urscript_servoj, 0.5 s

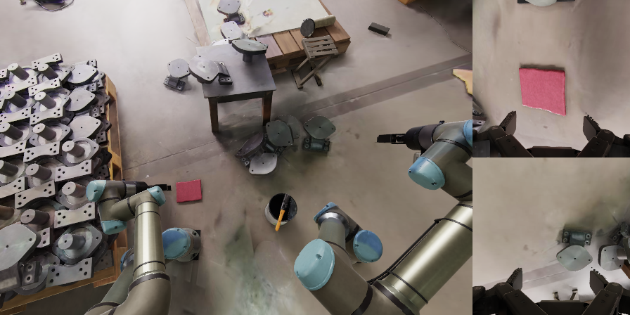R joints 44 -127 112 -94 -71 -41, 367 -446 401, 45 1 -89, 1 100 2, 87. L joints 116 -116 146 -122 -123 20, 238 484 127, 25 -47 -85, -4 87 -49, 88. Camera -25 115 1107, 41 2 -91, 2 -100 -2
servoj([0.7619, -2.2169, 1.9504, -1.6491, -1.2442, -0.7189]) # right
rq_move(1) # right
servoj([2.0213, -2.0175, 2.5445, -2.1334, -2.1424, 0.3493]) # left
rq_move(0) # left

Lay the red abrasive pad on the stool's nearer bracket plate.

servoj([0.8645, -2.1543, 1.9433, -1.7172, -1.2503, -0.8130]) # right
servoj([2.0240, -2.0142, 2.5427, -2.1334, -2.1432, 0.3519]) # left
